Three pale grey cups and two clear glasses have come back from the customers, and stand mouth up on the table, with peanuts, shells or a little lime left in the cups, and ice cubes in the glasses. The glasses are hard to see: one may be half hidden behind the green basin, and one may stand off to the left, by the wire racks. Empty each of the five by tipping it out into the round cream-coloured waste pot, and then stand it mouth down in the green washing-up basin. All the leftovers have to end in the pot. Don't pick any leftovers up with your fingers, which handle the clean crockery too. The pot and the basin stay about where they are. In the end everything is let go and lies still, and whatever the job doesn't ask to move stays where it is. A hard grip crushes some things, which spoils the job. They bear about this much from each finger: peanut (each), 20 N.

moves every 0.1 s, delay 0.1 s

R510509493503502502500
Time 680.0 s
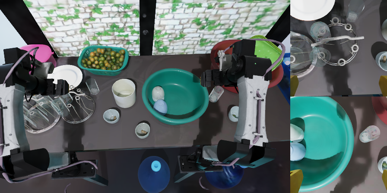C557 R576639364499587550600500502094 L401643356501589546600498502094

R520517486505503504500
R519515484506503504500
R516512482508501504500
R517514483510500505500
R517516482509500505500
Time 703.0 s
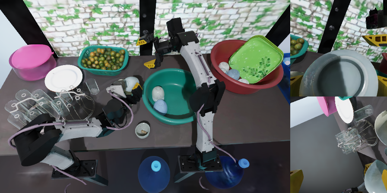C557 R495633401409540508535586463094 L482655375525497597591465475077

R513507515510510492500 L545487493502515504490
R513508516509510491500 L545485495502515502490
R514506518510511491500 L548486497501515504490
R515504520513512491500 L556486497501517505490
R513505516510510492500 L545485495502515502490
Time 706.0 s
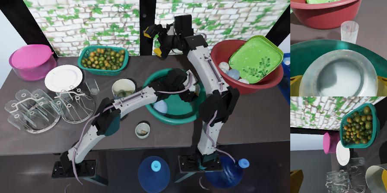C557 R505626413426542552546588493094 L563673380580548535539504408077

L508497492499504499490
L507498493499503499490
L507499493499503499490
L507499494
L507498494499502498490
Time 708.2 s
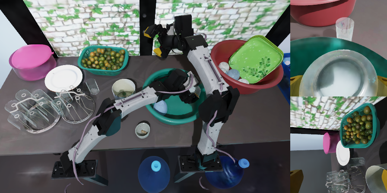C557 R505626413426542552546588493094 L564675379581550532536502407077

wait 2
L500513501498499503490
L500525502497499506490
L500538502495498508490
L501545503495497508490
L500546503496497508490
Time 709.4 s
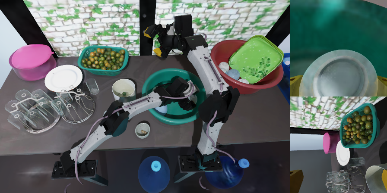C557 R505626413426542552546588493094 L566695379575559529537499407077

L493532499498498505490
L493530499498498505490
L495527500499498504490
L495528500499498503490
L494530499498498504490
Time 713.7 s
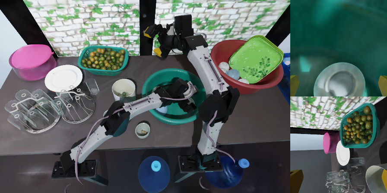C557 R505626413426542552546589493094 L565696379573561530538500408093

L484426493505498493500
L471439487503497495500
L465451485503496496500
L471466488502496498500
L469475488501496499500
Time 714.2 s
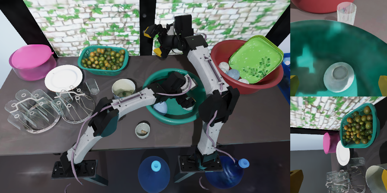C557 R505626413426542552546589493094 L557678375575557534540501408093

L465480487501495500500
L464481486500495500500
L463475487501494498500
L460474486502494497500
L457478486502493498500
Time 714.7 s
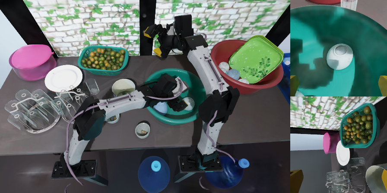C557 R505626413426542552546589493094 L544676369572559537545501411093

L456482486502493499500
L455484487501492499500
L455487488501492499500
L468486494502494499500
L467488494502494499500
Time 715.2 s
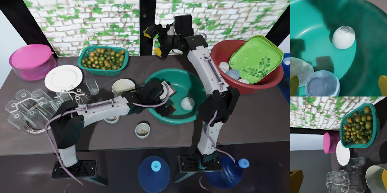C557 R505626413426542552546589493094 L528674362568560542551501414093

L462492492501493499500
L455494488501492500500
L467489494502493498500
L468490494502493498500
L463495492501493499500
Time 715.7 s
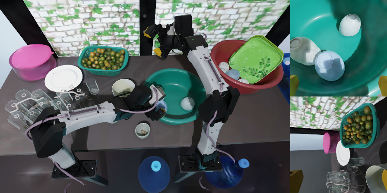C557 R505626413426542552546589493094 L515673357565561546557502418093

L455499489500492500500
L467495494501493499500
L467496493501493499500
L463501490501493500500
L455503487500492501500
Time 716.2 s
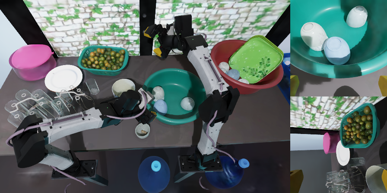C557 R505626413426542552546589493094 L502674353561561550562502422093

L467499493501493500500
L467500493501493500500
L462505491500493501500
L455508488500492501500
L467503493501493500500
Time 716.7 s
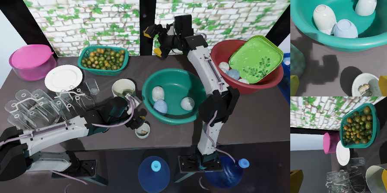C557 R505626413426542552546589493094 L488675348557562555568503426093

L468504493500493500500
L463509491500493501500
L455511488500492501500
L468506493500494501500
L469507493500493501500
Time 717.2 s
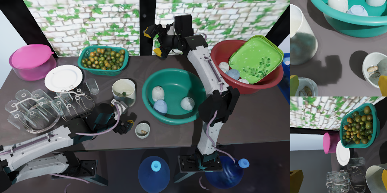C557 R505626413426542552546589493094 L474678343552561559573503432093

L465511492500493501500
L460513489500492501500
L460512491500492500500
L459515491500492500500
L467515493499494501500
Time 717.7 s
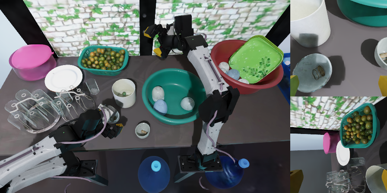C557 R505626413426542552546589493094 L459681340546561564579503439093

L471517493499495500500
L473518495499496500500
L479518494
L487518498499499501500
L491519501499500500500
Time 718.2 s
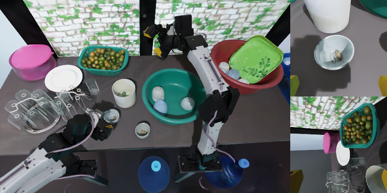C557 R505626413426542552546589493094 L447686339540561569586502448093

L493517502
L499513504499501499500
L505510505
L505512505
L503514503497501501500
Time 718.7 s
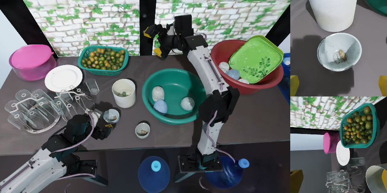C557 R505626413426542552546589493094 L446690342539559570587501450093

L502513503
L503512503
L502512503
L502511502498500500500
L500508500
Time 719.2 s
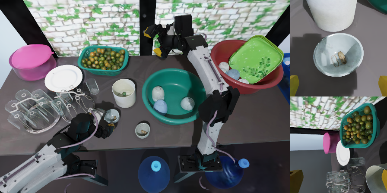C557 R505626413426542552546589493094 L447693344539560569587501450093

L499507499
L499505499
L499505498
L499505498
L499505498
L500504499
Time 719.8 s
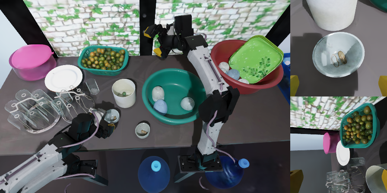C557 R505626413426542552546589493094 L447694344539561569587501450093

L501502499
hold
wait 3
L502505505
L504510510
L506518514
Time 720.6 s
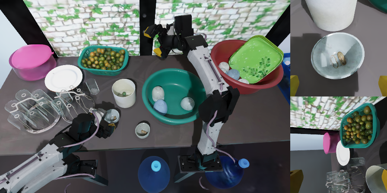C557 R505626413426542552546589493094 L448694345540560569587500450093

L507520514
L506519513
L504512508
L503510506
L504506507
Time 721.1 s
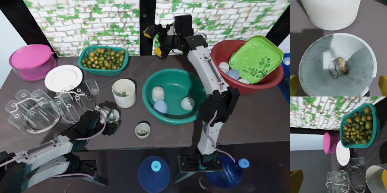C557 R505626413426542552546589493094 L451702351539562568587499451093

L503507507
L502507506
L502505505
L502504505
L503504506
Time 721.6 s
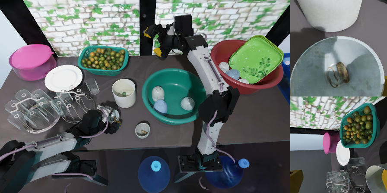C557 R505626413426542552546589493094 L452705353539562568587499451093

L503503506
L502501505
L501498504
L501496504
L501495504
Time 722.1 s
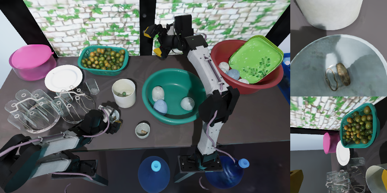C557 R505626413426542552546589493094 L453707354539563567587499451093

L501496503
L501496503
L501496503
L501496503
L502496503
L502496503
L502496503
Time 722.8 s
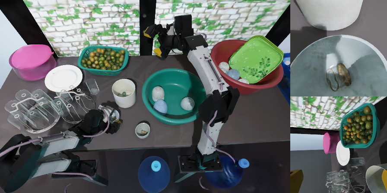C557 R505626413426542552546589493094 L453707354539563567587500450093

L502496503
L501497502
L501498501
hold
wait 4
L500500500500500500460
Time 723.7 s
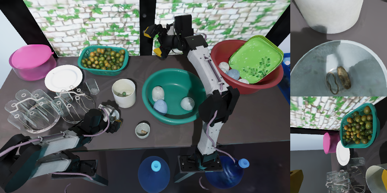C557 R505626413426542552546589493094 L453706355539562568587500450093

L500500500500500500460
L500501499500500500460
L500501499500500500460
L500501499500500500460
R499501497501500499500 L500489500501500499490
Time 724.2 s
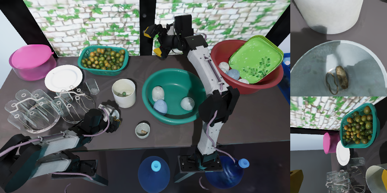C557 R505626413426542552546589493094 L453706355539562568587500450081

R498502494 L501477501503500498490
R496504489502500498500 L503466503502500495490
R496503486504500497500 L506457508500500492490
R496504483505501496500 L509456510495499489490
R497505482506501495500 L510456510492499487490
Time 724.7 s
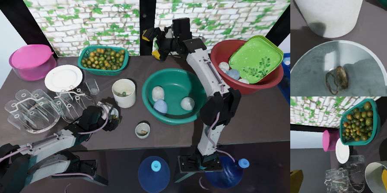C557 R503628409425542551547588495094 L453699355539564566587498450081

R497507480506501494500 L513458509488499485490
R497509480506501493500 L514459509485498484490
R496511480507502493500 L517462510483498483490
R496511479507502493500 L518466510481498483490
R496512478507502492500 L519469510480498483490
